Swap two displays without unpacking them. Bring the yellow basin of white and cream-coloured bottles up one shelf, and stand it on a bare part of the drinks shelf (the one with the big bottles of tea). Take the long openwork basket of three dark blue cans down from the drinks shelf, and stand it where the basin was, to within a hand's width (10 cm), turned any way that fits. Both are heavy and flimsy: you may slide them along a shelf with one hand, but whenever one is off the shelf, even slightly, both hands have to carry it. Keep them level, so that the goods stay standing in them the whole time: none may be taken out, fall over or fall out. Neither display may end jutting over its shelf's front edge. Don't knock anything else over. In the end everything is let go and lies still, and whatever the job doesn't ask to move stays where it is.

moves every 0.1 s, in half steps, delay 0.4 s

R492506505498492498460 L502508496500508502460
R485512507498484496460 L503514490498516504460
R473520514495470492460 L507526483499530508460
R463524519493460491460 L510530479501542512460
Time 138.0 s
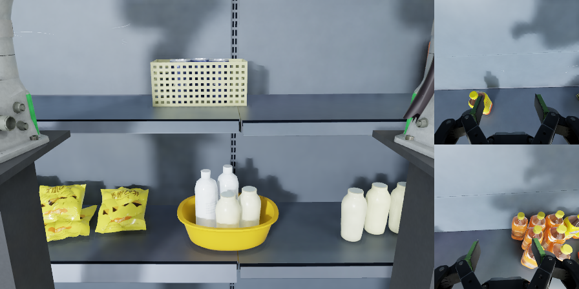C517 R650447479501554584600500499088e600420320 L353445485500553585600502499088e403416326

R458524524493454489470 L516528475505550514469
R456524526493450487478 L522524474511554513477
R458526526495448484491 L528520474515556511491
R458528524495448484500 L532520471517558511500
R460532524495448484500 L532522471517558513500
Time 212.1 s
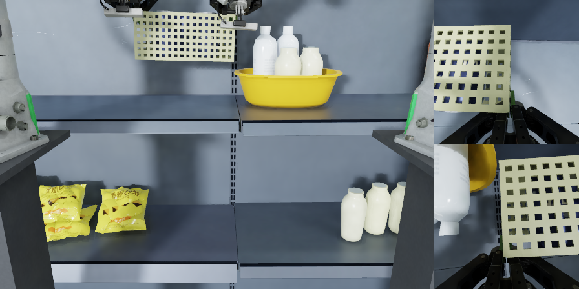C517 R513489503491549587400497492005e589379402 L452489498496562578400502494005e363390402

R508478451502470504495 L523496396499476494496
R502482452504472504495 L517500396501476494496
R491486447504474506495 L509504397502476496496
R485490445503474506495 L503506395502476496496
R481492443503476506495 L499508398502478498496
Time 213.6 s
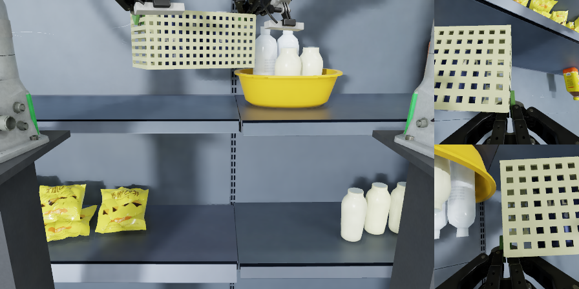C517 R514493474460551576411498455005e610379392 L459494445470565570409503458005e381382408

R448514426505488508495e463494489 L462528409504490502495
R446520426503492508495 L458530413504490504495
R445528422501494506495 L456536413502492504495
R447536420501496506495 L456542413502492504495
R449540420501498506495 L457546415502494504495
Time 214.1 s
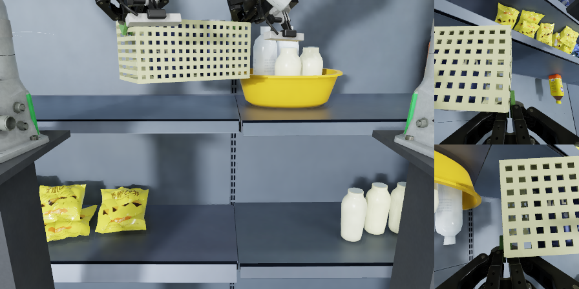C517 R509498461454550573415497448005e608378391 L456499429466564569412505453005e389380406

R455544418501500506495 L459550419502496504495e564490472
R459548417501502506495 L461554421502498504495e567492466
R461550419499502506495 L463554425502500504495
R465556421499504508495 L466558429502500504495
R469560422499506508495 L468560434502502504495
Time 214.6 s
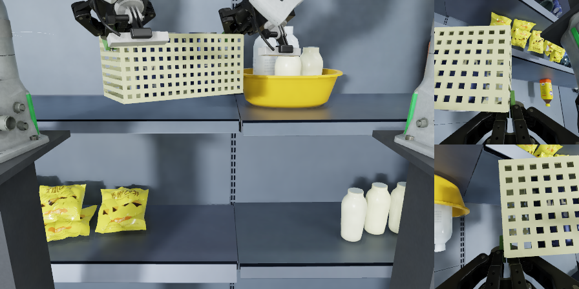C517 R504504447453549573416498447005e600378391 L452506414465564569413505451005e398378402

R472562426499508506495 L469562438
R476572432499508506495 L471570446502504504495
R479580438499510506495 L474578454502504504495
R483584443499510508495 L477580462503504506495
R488592453499512508495 L480586476503506506495
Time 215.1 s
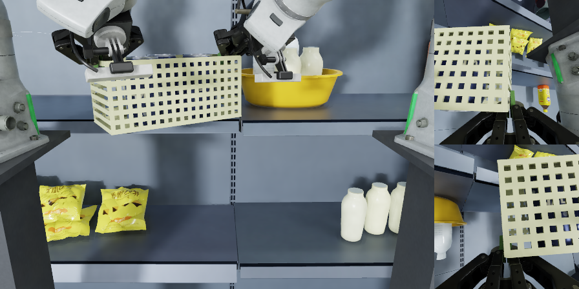C517 R503514433455549575414498449005e586378390 L449517402469564570411506455005e411378394

R493598462499512508495 L485590489504506506495
R497600470499514506495 L488592499504508504495
R503602484499516506495 L491592515506510503495
R505604492499516506495 L494592527504510504495
R508602499499516508495 L495590535504510504495
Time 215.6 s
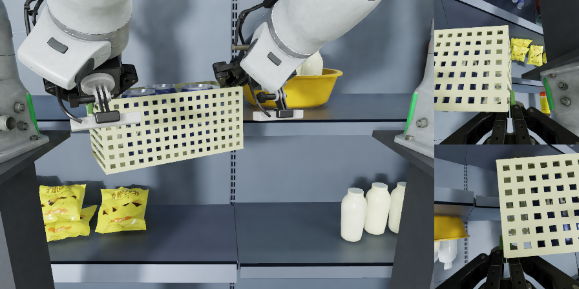C517 R504527424459549577412498453005e568383389 L449530395472565571409505460005e424381382

R509600507499518508495 L498586546504512504495
R509598513499518508495 L496584552504512504495
R508594519499518508495 L497580556504510504495
R504592526499518508495e417588521 L495576563504510504495
R505590530497518508495e426588526 L494572569504510502495
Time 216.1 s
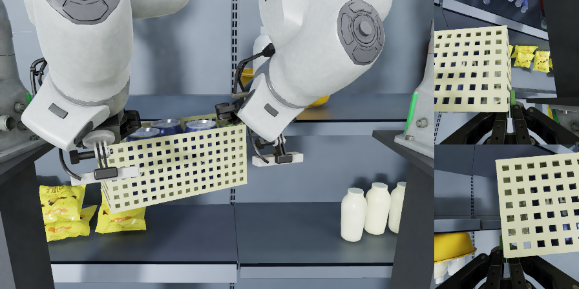C517 R507545423465548580408499460005e545396388 L450549398478564573406505467005e443392368

R503586534497516508495 L494568571504512502495
R501584538497516510495 L492564575504512500495
R500582542497516510495 L491560579504512500495
R498580542497514510495 L491556579504510500495
R498578544497514510495 L491554581504510500495
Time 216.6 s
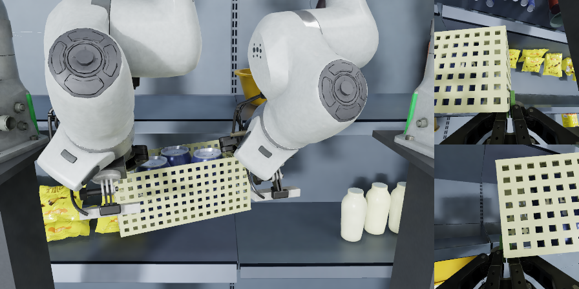C517 R510560427473548584405500469005e531410389 L451565408484564575403504476005e457406359

R498578546495514510495 L493552583502510500495
R500576546495514512495 L495550585502512498495
R502574550495514512495 L497546587504512498495e514612449
R504574552495514510495 L500544588504510500495
R506572550495514510495 L501542586504510500495
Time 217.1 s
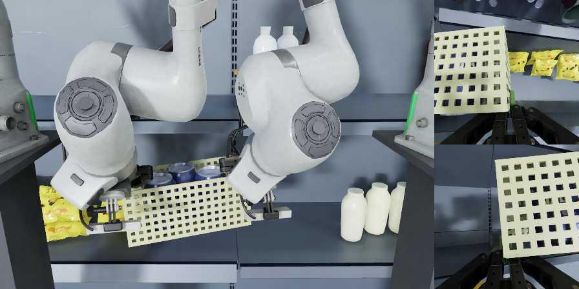C517 R512571435481547586402501479005e524422393 L452577421490564576401504484005e465424352

R510570551495514510495 L505540588504510500495
R513570553493514513495 L510538591504510500495
R515568555493512513495 L510534591502510500495
R517568557493512513495 L516534591502508500495
R521566558493512513495 L518534591502508500495
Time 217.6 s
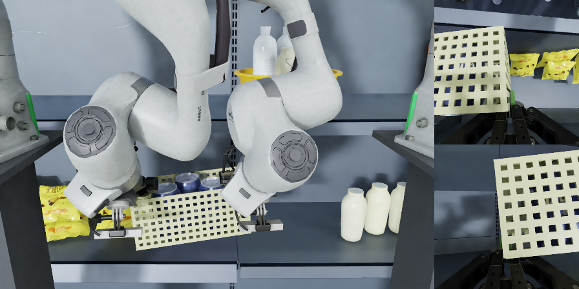C517 R515582445489546588401501487005e519432399 L453588436497564577400504493005e471443348

R523564558495510512495 L522530588502506500495
R527564560495510512495 L526530590e541542575
R532562564495508512495 L530528590504504500495e541534583
R531560562495508512495 L529524586504504500495
R529554556495508514495 L527518580
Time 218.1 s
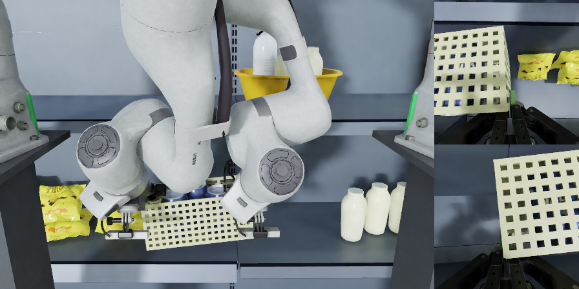C517 R519591455495546588400501494005e518441405 L457598451503564577400504500005e476460352

R526548546495506514495 L524512570504502500495
R521542536495506514495 L519504561e521504560
R516538527495504514495 L514498551504504502495e518498551
R510532517495504514495 L508490542
R503524508495502514495e503518514 L500484528e505496514
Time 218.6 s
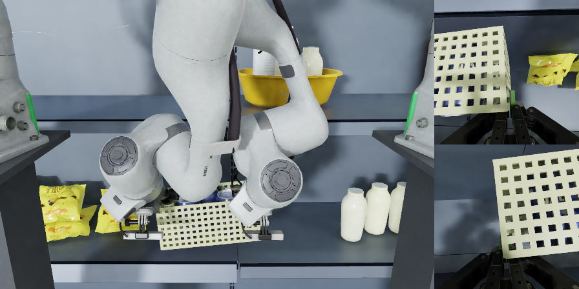C517 R525599467499546589400501498005e517449411 L464606464506564576400505503005e481468365

R501522506495500512495 L498484524
R501522506495500512495 L500482524
R503522510495500512495 L500482528
R505524512495500514495 L503484532
R505524514495500514495 L503484532
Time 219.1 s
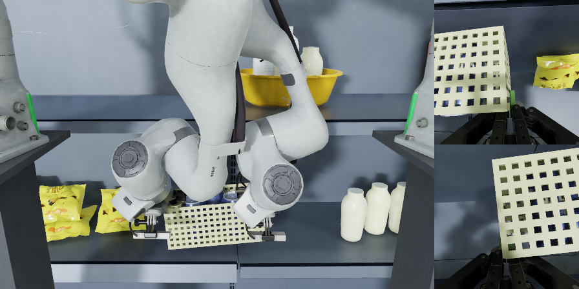C517 R528602471501546589400501501005e518453414 L466609470507564576400505505005e484471372

R503522510495500514495e503514516 L500482528e500500502
R503522508495502514495 L500482526
R500520504495502512495 L498478522
R498518500495500512495 L496478518
R496518500495500512495 L493476517
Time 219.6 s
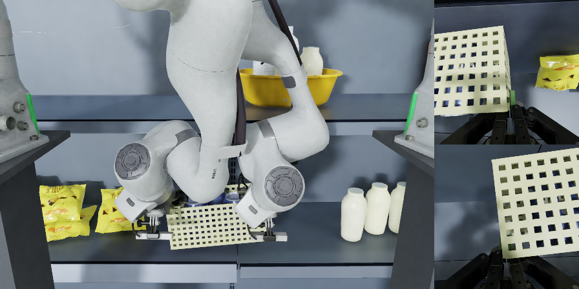C517 R530603473501546589400501501005e518454415 L468611472508564577400505506005e484472373

R496516498495500512495 L493474515
R496516498495500512495 L493474515
R496514498495500512495 L493474515
R496514498495500512495 L493474515
R498512496495500510495 L495476512
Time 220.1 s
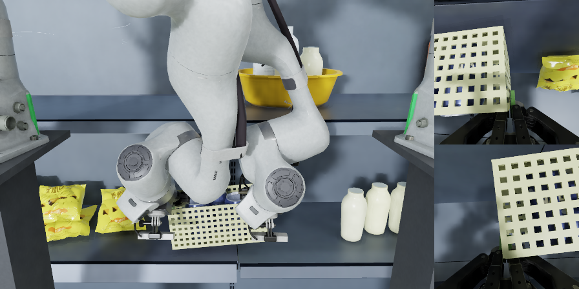C517 R530604474502546589400501501005e518455416 L468612473508564577400505506005e483474373

R497508492497500506495 L495480506
R495504490 L494482503
R495502488 L494486501
R497502490 L496486498
R499500490 L498488498
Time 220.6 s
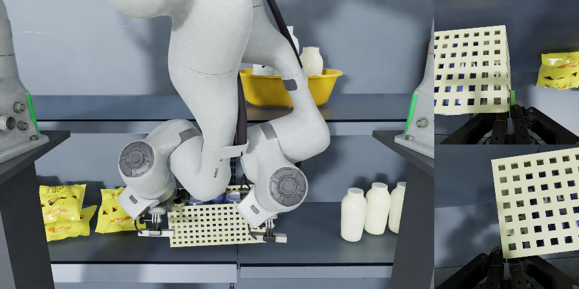C517 R530605475499547588400496502005e518456417 L468610475507564577400504506005e484473373

R501500492 L500490498
R501500494 L502492500
R504498496 L502494500
R504498498 L504496502
R506498497 L504498502
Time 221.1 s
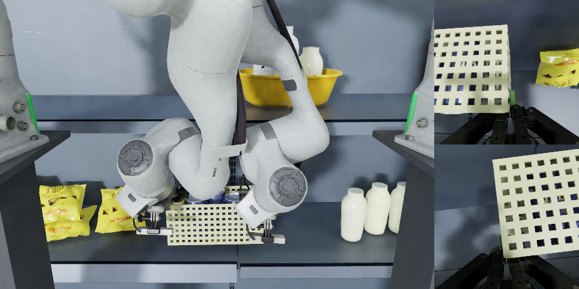C517 R529606474499548588400495502005e518456417 L467609475506563577400503506005e483473373

R504498500 L504500504
R504498500 L502500504
R504498500 L502500504
R504498500 L502500504
L502500504
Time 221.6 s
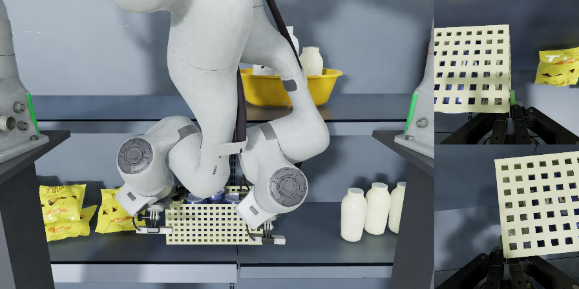C517 R529606474499548588400495501005e518456416 L467608474506563577400503505005e484472373

hold
hold
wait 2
R500508500 L498512502
R500518500 L498522502
R500518500e500518502 L498522502e498520504
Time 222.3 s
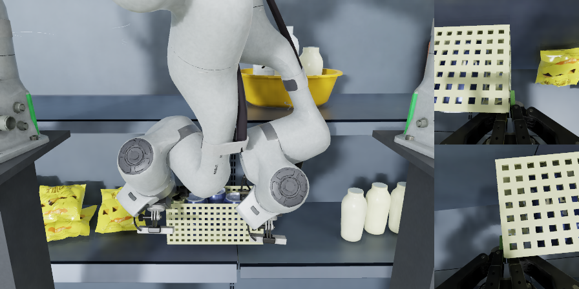C517 R530606474499548588400495501005e518456416 L468608475507563578400504505005e484472373

R500526500 L498530502e501520514
R498534500 L498538502
R498540500 L496542502
R496544500 L496546504
R496542500 L496546504
R498540500 L496544504
R498536500 L496542504
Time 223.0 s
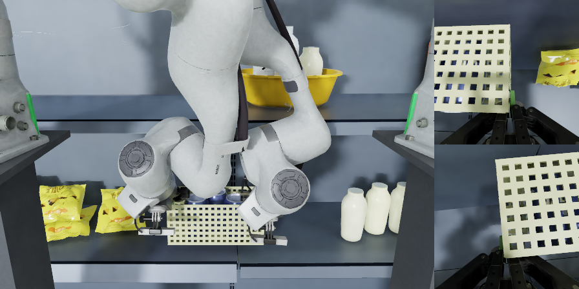C517 R530607474498548588400495501005e518457416 L468609474506562578400504505005e484472373

R498534500 L496540504
R498532500 L496536504
R498530500 L496534504
R498526500 L496530502
R498522500 L496528502
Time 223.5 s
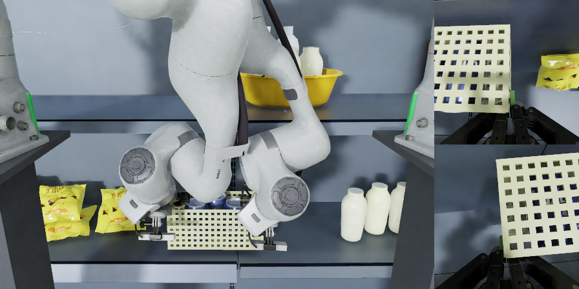C517 R530611474498547588400496500005e518461416 L468612474506562578400504505005e484474375

R498520500498502500520 L498526502498502500520
R498520500498502500520 L498526502498502500520
R498518500498502500520 L498524502498502500520
R500516500498502500510 L492526497496500500509
R506514499 L489528491
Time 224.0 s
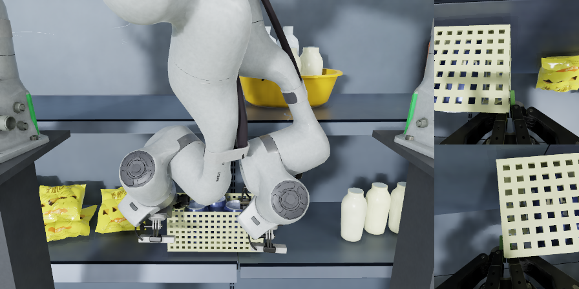C517 R530612474498547588400495500005e518462416 L468614475506562578400504505005e483476375

R510510499 L487524489
R510506499 L489520489
R506504501 L491512489
L497504490
L499500494
